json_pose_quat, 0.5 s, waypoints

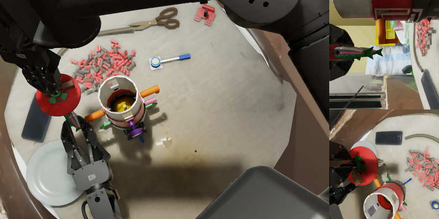R 480 81 335, -17 18 -97, -71 -70 -1, 12. L 420 99 222, 97 -24 -10, 24 97 0, 26. Camera 182 20 1005, 17 -13 -98, -61 -79 0
{"right": {"position": [0.480, 0.081, 0.335], "rotation": [0.051, -0.915, 0.383, 0.115], "gripper": 0.012}, "left": {"position": [0.420, 0.099, 0.222], "rotation": [0.667, 0.089, 0.736, -0.079], "gripper": 0.026}}

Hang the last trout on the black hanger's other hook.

{"right": {"gripper": 0.000}, "left": {"position": [0.429, 0.096, 0.218], "rotation": [0.674, 0.089, 0.729, -0.079], "gripper": 0.000}}
